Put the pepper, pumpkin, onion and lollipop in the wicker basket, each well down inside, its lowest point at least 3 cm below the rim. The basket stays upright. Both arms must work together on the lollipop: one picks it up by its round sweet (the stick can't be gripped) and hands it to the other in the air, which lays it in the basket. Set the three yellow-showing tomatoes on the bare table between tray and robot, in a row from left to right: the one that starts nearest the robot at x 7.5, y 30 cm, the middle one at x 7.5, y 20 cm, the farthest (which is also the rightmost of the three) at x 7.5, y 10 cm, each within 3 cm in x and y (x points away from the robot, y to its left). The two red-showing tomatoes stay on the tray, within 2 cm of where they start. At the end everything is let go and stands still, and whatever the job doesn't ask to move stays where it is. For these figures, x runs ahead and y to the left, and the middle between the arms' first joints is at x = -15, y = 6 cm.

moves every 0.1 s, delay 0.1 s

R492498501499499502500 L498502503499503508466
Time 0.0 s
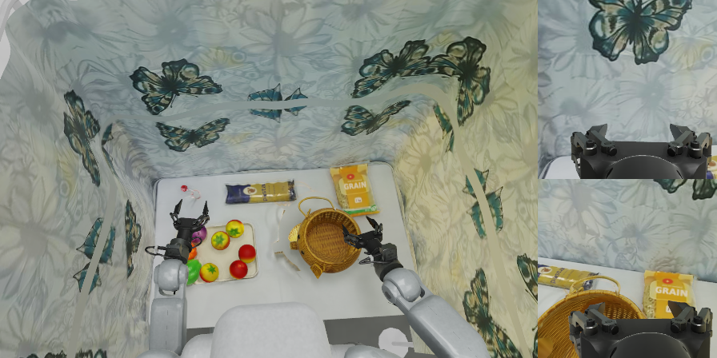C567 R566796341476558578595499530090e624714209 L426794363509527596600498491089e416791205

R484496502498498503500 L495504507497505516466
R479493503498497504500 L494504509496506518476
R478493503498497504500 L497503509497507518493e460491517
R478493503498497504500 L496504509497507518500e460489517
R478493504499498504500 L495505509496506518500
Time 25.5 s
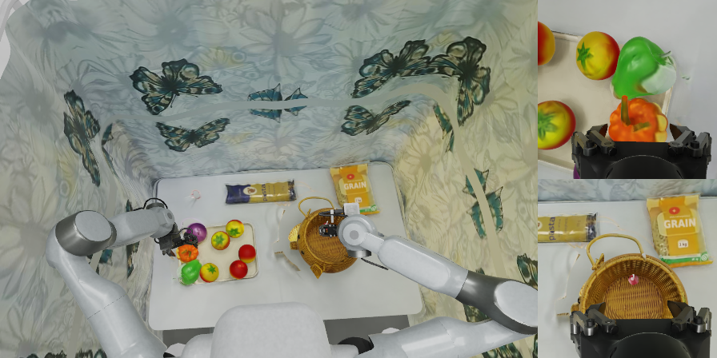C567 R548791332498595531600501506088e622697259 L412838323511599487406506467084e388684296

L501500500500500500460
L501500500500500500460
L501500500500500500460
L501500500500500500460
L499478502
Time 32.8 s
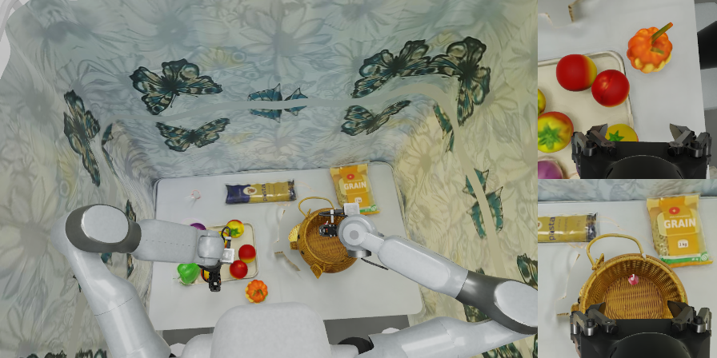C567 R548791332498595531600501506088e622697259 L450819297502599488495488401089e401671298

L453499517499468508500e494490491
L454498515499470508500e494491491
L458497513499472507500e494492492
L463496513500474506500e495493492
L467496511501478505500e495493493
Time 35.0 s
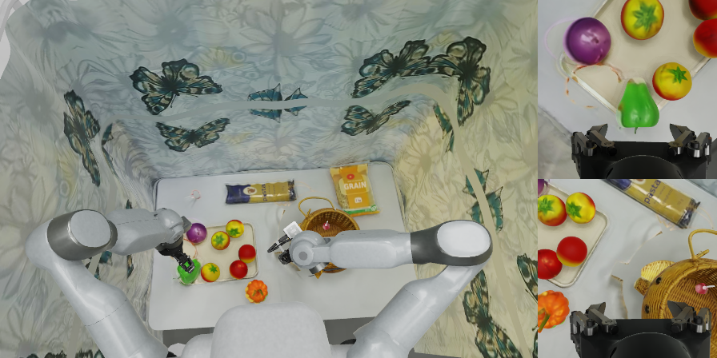C567 R509803314491598520577494563088e599692294 L415817308495598482575492434089e396664291

R435519422491469502500e439522543
R451512434493476503500e451521530
R471506457495486502500e469514517
R488503481497494501500e486507507
R497501495
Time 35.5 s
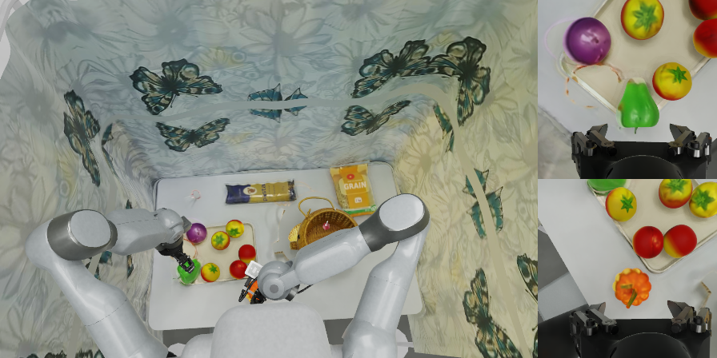C567 R484809285483598504546505589088e576700312 L415817308495598482575492434089e396664291

hold
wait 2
R497515503 L500509499
R494529505 L500518497
R495535502e477506509 L500520496e521508517
R495535499e473502510 L500520496e526507518
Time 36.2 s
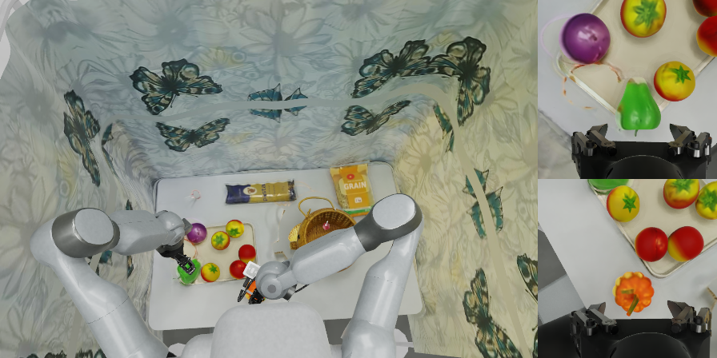C567 R482816286482598503545506589088e573705313 L415822307496598482575491435089e397667294

R497536502 L496521496
R496535500 L497521495
R496535498e478516506 L499524496
R495535498e477515506 L500528496
R497525499 L501521496
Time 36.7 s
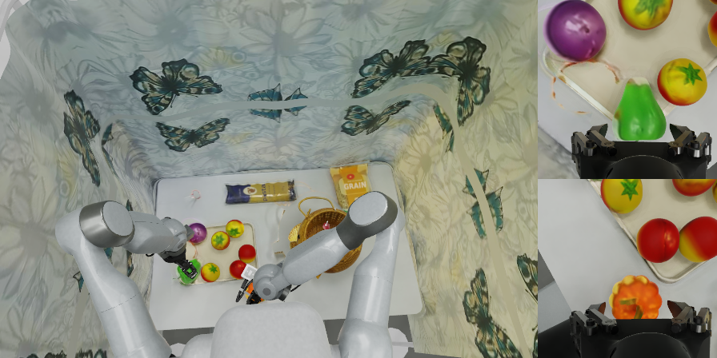C567 R479834287482598503546506589088e563710316 L414834305495598482575492435089e402674300

R498514498 L501512499
R498506499500500500460 L501505502501500500460
R500502500500500500460 L501502501501500500460
R500501500500500500460 L502500501500500500460
R500501500500500500460 L501500501500500500460
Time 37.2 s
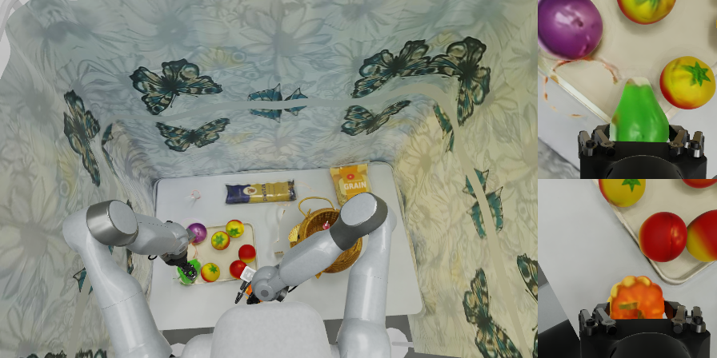C567 R478839287483598503545505589073e559713317 L414838304495598482575492435077e402678302

R500501500500500500460 L501500501500500500460
R500501500500500500460 L501500500500501500460
R500477500 L501478500
R500453500 L501456500
R497439504 L501446503
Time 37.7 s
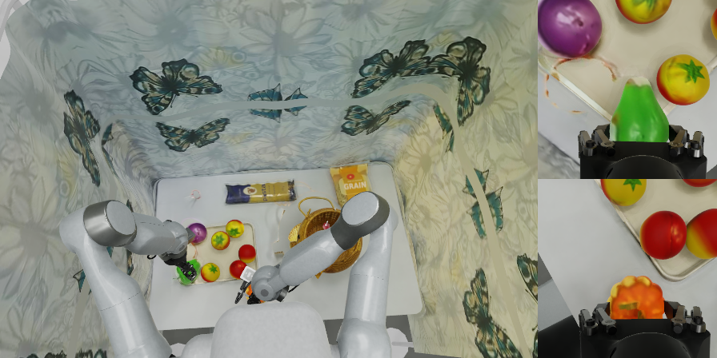C567 R479836286484599502545506589073e560711317 L414835303495598482575492435077e403676301

R498439505e507445493 L501446500
R498463505e501462495 L501469500e507471483
R498486506 L500491500e506489495
R499498501 L500500497
hold
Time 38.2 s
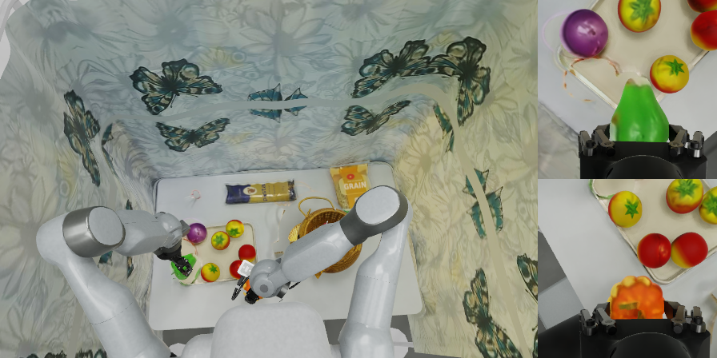C567 R479815287483598503545505589073e563693315 L414816304495598482575492434077e404659292

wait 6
R510490506502503497490 L508499499502502499490
R521481512503505495490 L516499497503504499490
R522477516504505496490 L519500494502505499490
R524478519504506495490e509464486 L519500494502505499490
R526479519504507495490e507462485 L519500494502505499490
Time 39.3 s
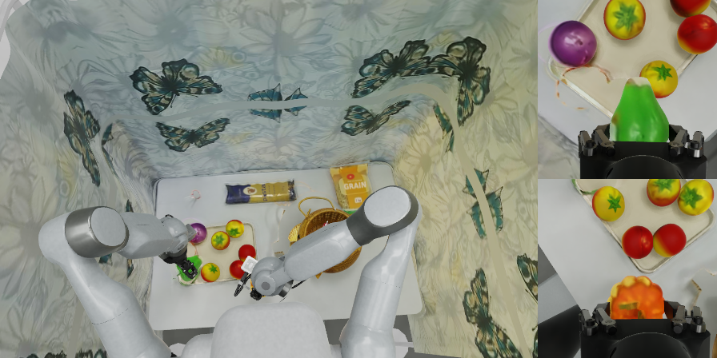C567 R486809291490599506551500586073e566685312 L420816303495599486571494430077e406658292

R526479520505507495490 L519500494502505499490
R528481519505507495490 L519500495502505499490
R529482520504506494490 L519499495502506499490
R529484519504507494490e509472482 L519500495502506499490
R528485521504507495490e506472482 L519500494502505499490e496503501
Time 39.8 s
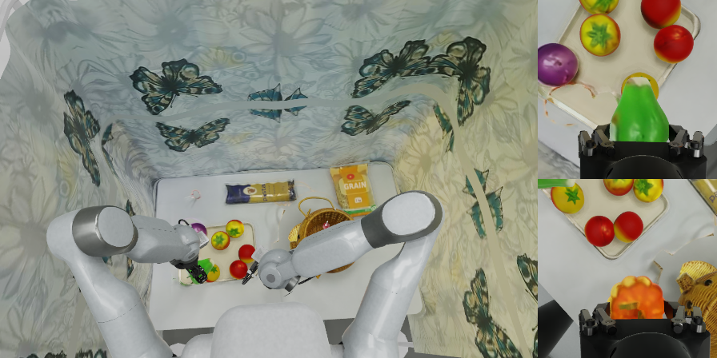C567 R500799299501599513560489579073e571671305 L430816300496599491564496424077e410658293

R530486520504507495490 L519500494502505498490e494505501
R530487520504507495490 L520500493502505498490
R531490520504507494490 L519500495502505499490
R532492520504507494490e503482485 L520501494502505499490e499506504
R531493520504507495490e500480485 L519501494502505499490e495508504
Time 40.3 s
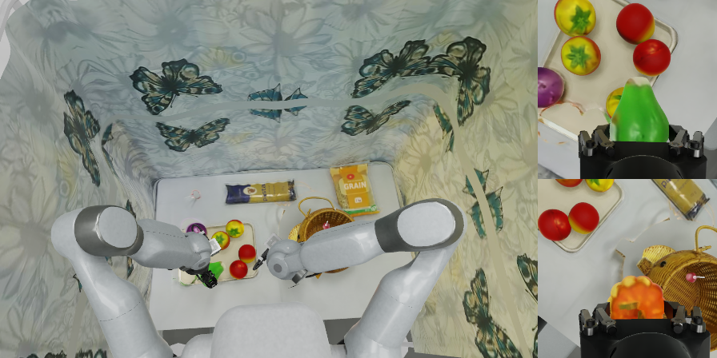C567 R515794308512598518568478570073e575662297 L439816298497600496557498418077e411658294

R532494521504507494490 L520500493501505498490
R532496521504507494490 L520500494502505499490
R532498520503507495490 L519501495502505499490
R532499520503507495490e499490491 L519501493502506499490e497509505
R533499521504507495490e495488492 L518501495502506499490e494511506
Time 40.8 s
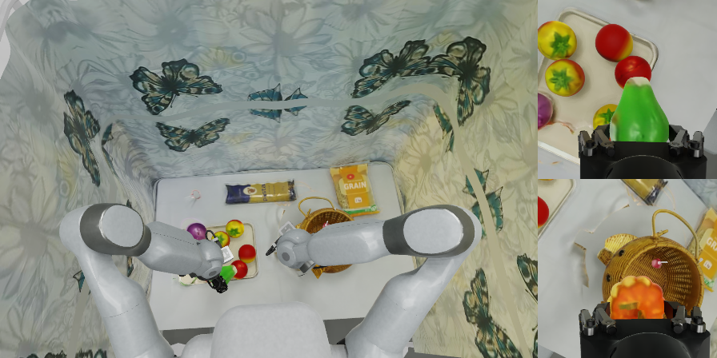C567 R530792317524595521573468561073e576657292 L449816296498600500550501413077e413661297

R533498521504506494490 L520501493501505498490
R531504519503506495490 L522502494503505498490
R531509519503506495490 L526504492503506499490
R528518515502505496490e493506509 L528506490502507499490e505521513
R523525513501503497490e491510513 L528507493502507498490e500526514
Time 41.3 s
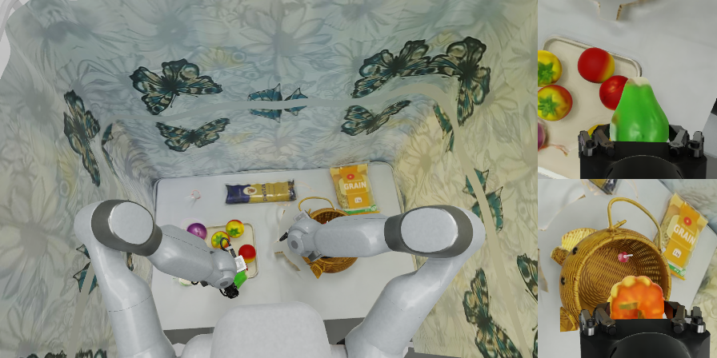C567 R545794327534591524575459551073e575656292 L460817293500600505541504409077e416666301

R519530509 L524509493501504498490
R515535506 L518510495501503499490
R513536503 L516510497501503499490e501524510
R513536503 L515511498e497528511
R512537503e494524517 L516513497501501499490
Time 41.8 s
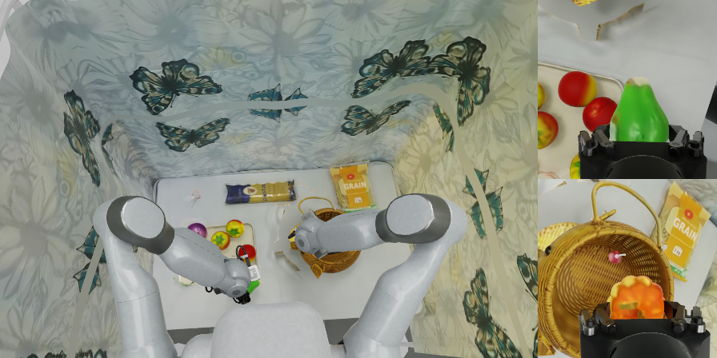C567 R553809332536590524575456550073e573665300 L470822289503600507534506406077e418677306

R512536503e493525517 L514513497
R512535504 L514517496e503530509
R512536504 L515521498e500537510
R512536504 L516523497
R512536503 L515523498
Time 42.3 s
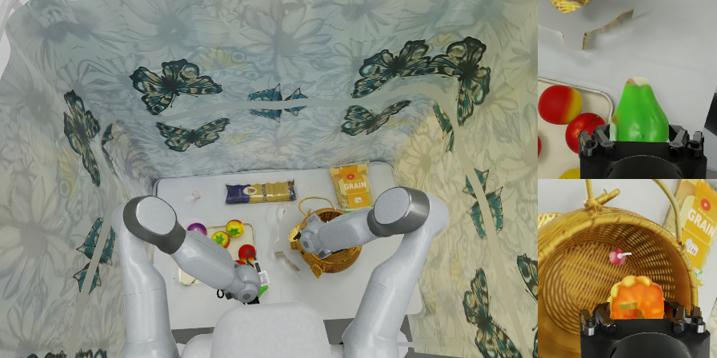C567 R558826335536590524576457549073e571677307 L477831287503600508533506406077e420691311

R510527503 L510519500e500530504
R508519501 L504516501e491528502
R504510501500501500517 L502509501500500500514
R502504499500501500517 L501503501500500500514
R501501499500500500515 L501500502501500500511
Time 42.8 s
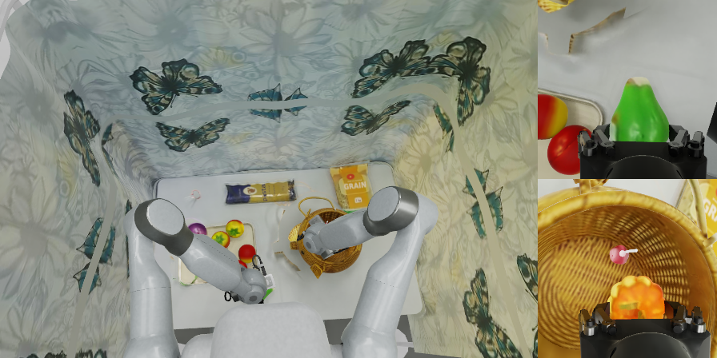C567 R561836336536590523576457549079e571685311 L480838286503600508533506406082e422702313

R501501500500500500505
hold
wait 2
R497491497 L500494500
R493480495 L500488499
R489471493 L499486500
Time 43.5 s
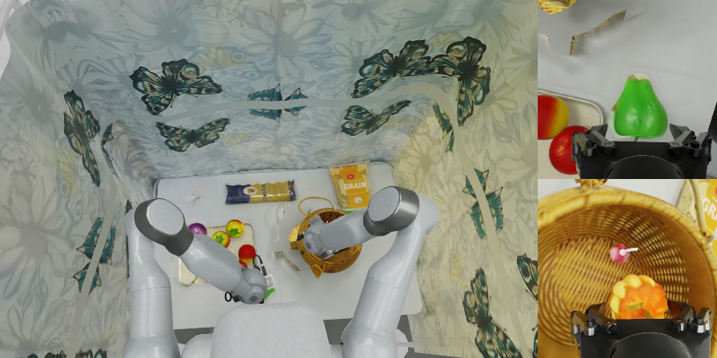C567 R560834335536590523576457549088e571683310 L480837286503600508533507406089e422701313

R487467493 L498486500e489493497
R486466493 L499487500e489493497
R484459492 L500480499
R481452491 L499473499
R479449491 L499470500
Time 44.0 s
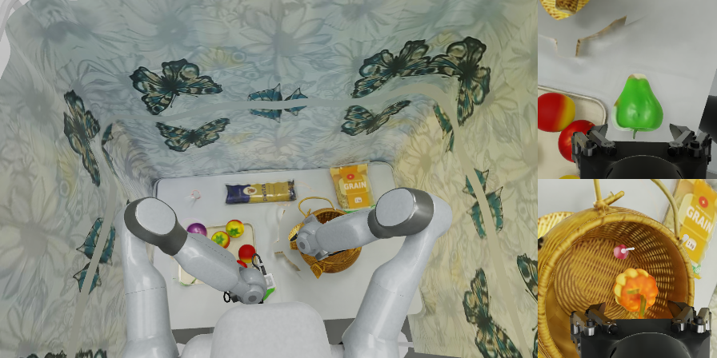C567 R555819331537590522576457548088e571672305 L480830285503600508533507406089e419697312

R479448492 L499471499
R480448491 L499471499
R480448492 L499470499e498465489
R487468497 L499482501e501474493
R495488502 L499494502
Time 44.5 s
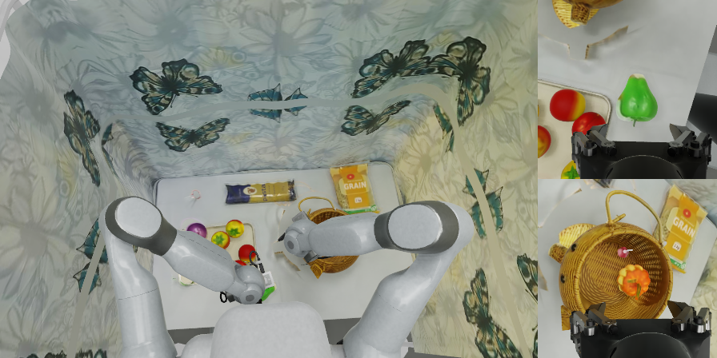C567 R544793325536590522576457549088e570654293 L480814284503600508533507406089e416683308

hold
hold
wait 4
L492503507499497500500e492498497
L468510523498488501500e476492491
L439516541497477503500e459486481
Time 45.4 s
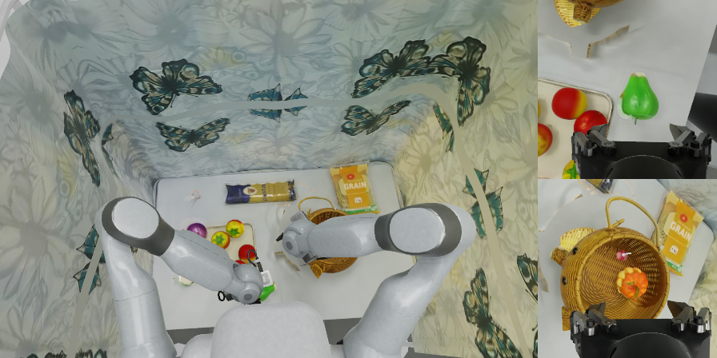C567 R543792325536590523576457549088e570652291 L476814286503600507536505407089e413680306

L418518547496471503500e449484474
L412516541496471501500e448485469
L420512528497475500500e456489470
L447508515499483500500e472494480
L478503507500493500500e489498491
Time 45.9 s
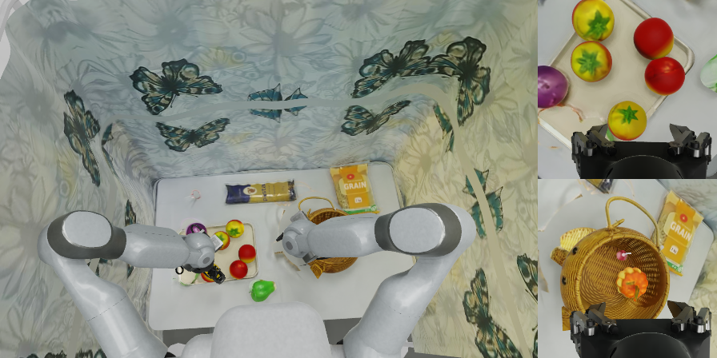C567 R543791325536590523576457549088e570652291 L440822304500600500572500431089e392674295

L495500502
L499500502
hold
hold
R496502501500498500500e498501502
R485507501499494503500e497503504
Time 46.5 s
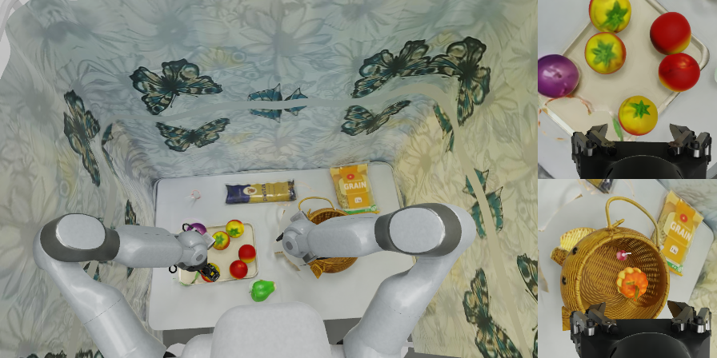C567 R543792325536590524576457549088e569652292 L437822305500600500575500434089e389673293

R469513499497488506500e496506507
R457518495496483508500e496510510
R446521488494478510500e495512513
R440523478492475511500e494514514
R438522470490473511500e493516515
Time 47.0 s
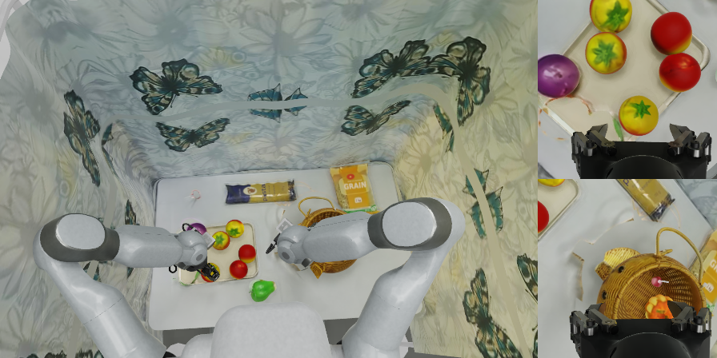C567 R523799323516595526563470572088e567656296 L436822305500600500575500434089e389673293

R439520461489471510500e493518516
R444516455489471510500e493518515
R452514450489473509500e494518514
R463511451490475506500e494518513
R471508453490477505500e494517512
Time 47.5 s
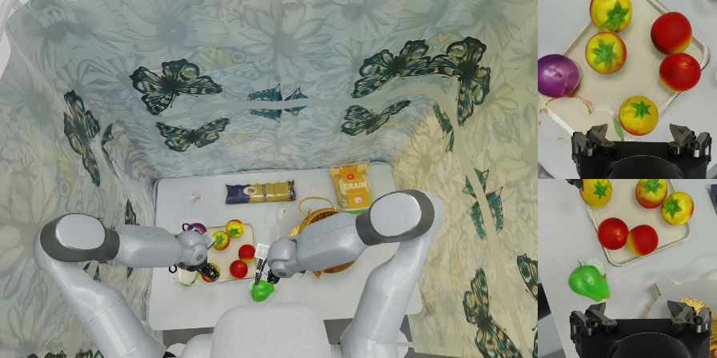C567 R495807303489599509521493598088e564664303 L436822305500600500575500434089e389673293

R478505460492481504500e495514509
R487503470494486502500e496511507
R492502481496491501500e498507504
R496501493499497501500e499503502
R498500498
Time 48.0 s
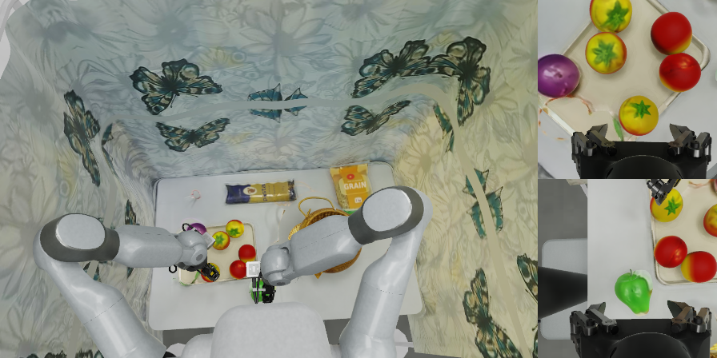C567 R487809288484599495495504600088e562670307 L436822305500600500575500434089e389674293

hold
hold
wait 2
R497515499 L500510500
R495530499 L501520500
R497534497e468514513 L500521499e519508516
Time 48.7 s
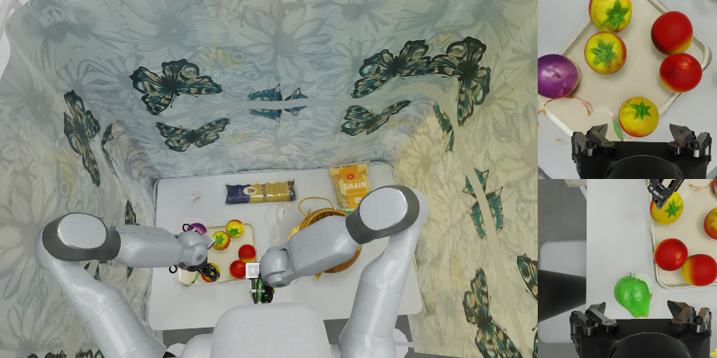C567 R485810288483598496495504600088e561671308 L437824305500600500575500434089e389675293

R496534496e467515512 L500519500e523504516
R498536498 L498519500
R497534497 L499518499
R496533496 L500519499
R495533498 L500521500e511515511
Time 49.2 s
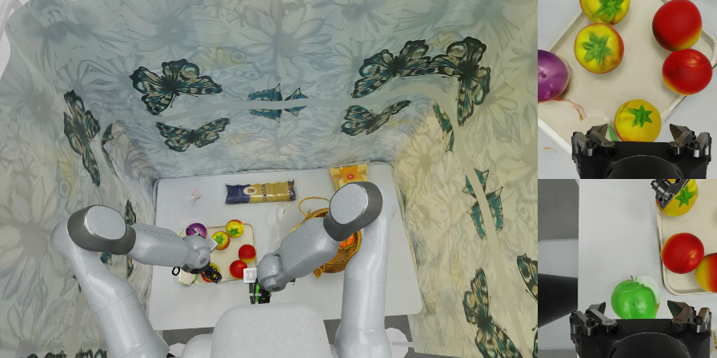C567 R483829287483598495495504600088e549683315 L437835305500600500575500434089e396681300

R497524497e498528507 L500517500e511511509
R499515498e504521504 L499511500
R499506499499500500460 L500505501500500500460
R500502501500500500460 L500502500500500500460
R500500502500500500460 L500500501500500500460
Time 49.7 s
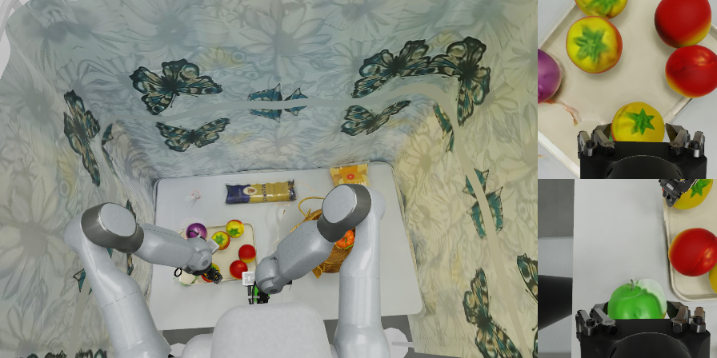C567 R481837286484599494494505600078e546693318 L437841304500600499575499434074e399686303

R500501502500501500460 L500500500500500500460
R500501501500501500460 L500500500500500500460
R500501501500500500460 L500500500500500500460
R500486501 L500493500
R500471502 L500486500
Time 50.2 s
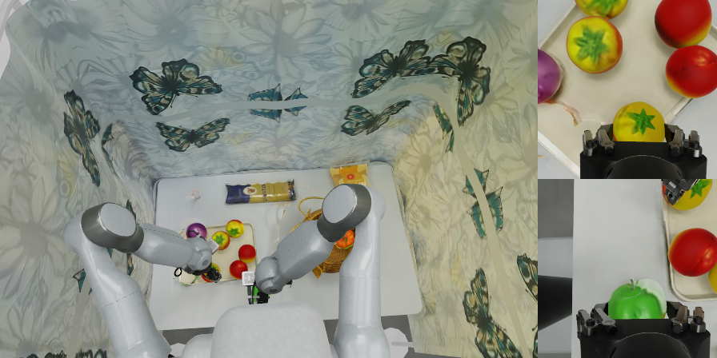C567 R481837286484599495494505600077e546693318 L437841305500600499575499434069e399686303

R499464503 L500483500
R499474503 L500488499
R500478502 L500490499
R501480501 L500490499
R499481502e500476491 L501491500e506488498
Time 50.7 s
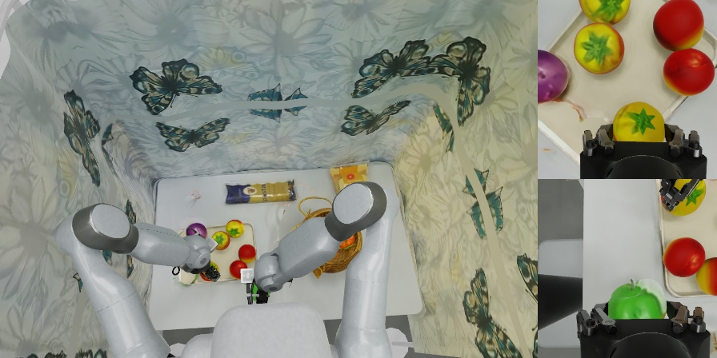C567 R482823286484599494494505600077e550681314 L437834305500600499575500434069e398680301

R499484502e497478492 L501492499e507490499
R501488503 L500494499
R501491501 L500495499
R500491500 L500496499
R500491500e498487494 L500496499
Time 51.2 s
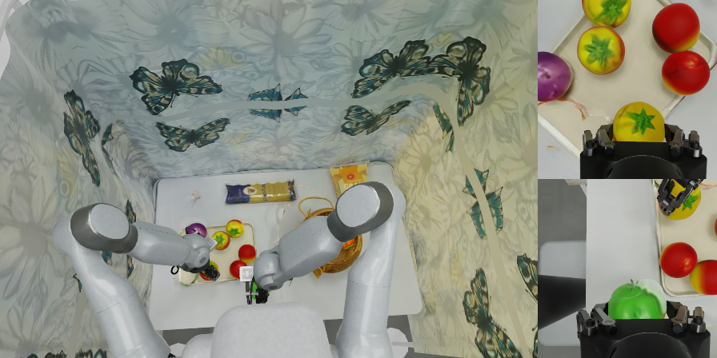C567 R481817286484599495494505600077e550673311 L437831305500600500575499434069e399676300

R500492501e497486494 L500496499
R501493502 L500496499
R501495501 L500497499
R501498500 L500498499
Le505497501
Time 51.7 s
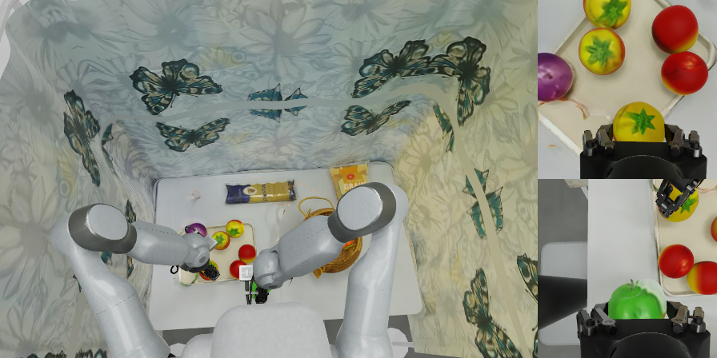C567 R481814287484599495494504600077e550669309 L437830305500600500575500434069e399675299

Le505497501
hold
hold
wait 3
R510491507500503501490 L498501496500501500490
R520482514501506502490 L497501493500502500490
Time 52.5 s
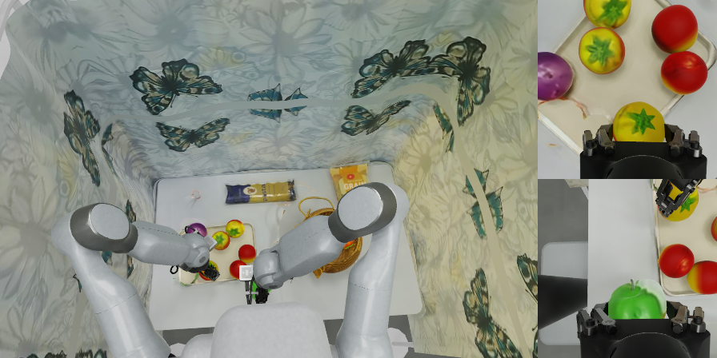C567 R482813286484598494495505600077e552668308 L437830305500600499575499434069e400674299

R524479520502507502490 L496501492500503500490
R524479520501507502490e524469474 L496502493500503500490
R525480521502507502490e519467471 L495502492500503500490
R527481523503507501490 L496502492
R527483521502507501490 L496502491500502500490
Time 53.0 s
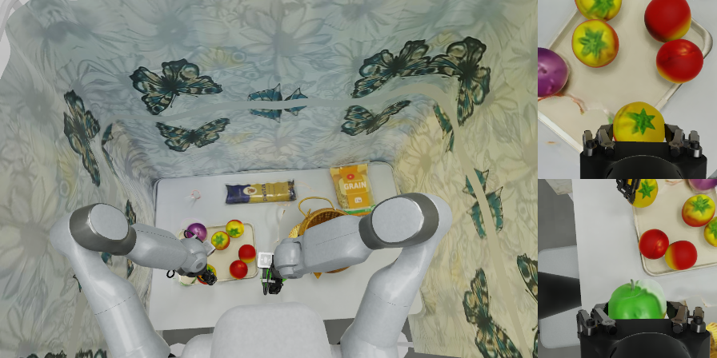C567 R492804293480598497504504600077e564657299 L435830301500600500572500430068e399674299

R527484523502508502490e521479471 L496502492500503500490
R527485522501508502490e516478470 L495502491500503500490
R530486523502507501490 L496502492500503500490
R529488525502507502490 L496502491
R528489524502507502490 L496502492500502500490
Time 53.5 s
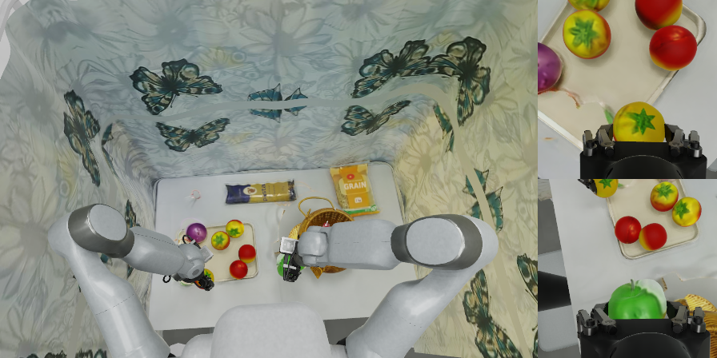C567 R506797302478598501516503599077e575649285 L433831297500600500568500427068e398674299

R528491524502508502490e515492478 L495502491500503500490
R529493524502508502490e512492480 L496502491500503500490
R531494525502507501490 L496503492499503500490
R530495524501507502490 L496503492
R531497525502507502490 L495503492500502500490
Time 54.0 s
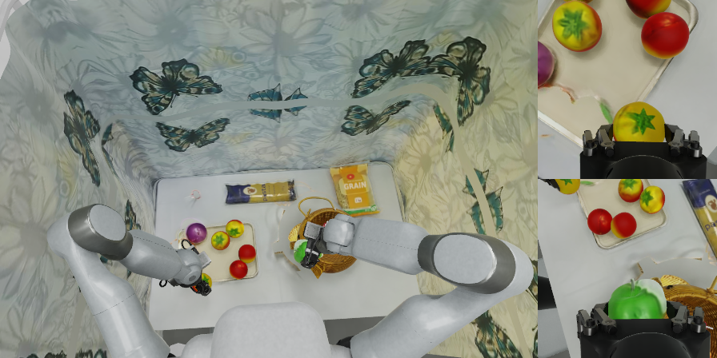C567 R521793312475597506528501596077e584646274 L431832294500600500564499423068e398675299

R531498524502507501490 L496503491500503500490
R530499523501507502490 L496503491
R530501525501507502490 L496502492500502500490
R530502524501508501490 L496502492500503500490
R524511521502506501490e523521499 L495503490500503500490
